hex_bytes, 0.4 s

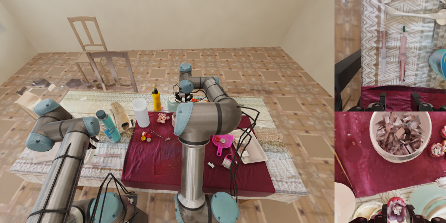R 101 815 772, 1 100 0, -96 1 28, 29. L -414 697 365, 21 98 0, 0 0 100, 38. Camera 929, -2 77 64, 100 3 0

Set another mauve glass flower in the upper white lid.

55A7C29DE800800800FFB800800800800800800913
